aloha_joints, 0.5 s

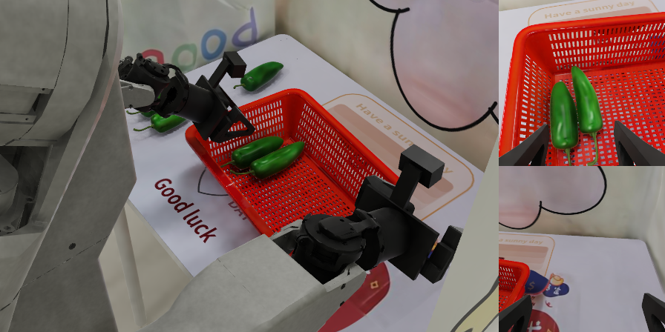R joints 32 -4 -3 125 -4 -26 0, 439 -257 269, 92 -2 -38, -1 -100 2, 89. L joints -12 33 -27 -109 34 29 -19, 477 150 146, 75 -22 -62, -28 -96 0, 53. Torso joints -157. Base. Head 0 61. Camera -76 -506 870, 47 54 -70, 75 -66 0
[-0.210, 0.573, -0.473, -1.902, 0.591, 0.507, -0.325, 0.59, 0.555, -0.067, -0.061, 2.185, -0.062, -0.454, 0.000, 0.99, -0.157, 0.000, 0.000, 0.000, 0.000, 1.073]

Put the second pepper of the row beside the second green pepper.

[-0.135, 0.459, -0.478, -1.799, 0.614, 0.626, -0.428, 0.60, 0.555, -0.067, -0.061, 2.185, -0.062, -0.454, 0.000, 0.99, -0.157, 0.000, 0.000, 0.000, 0.000, 1.072]
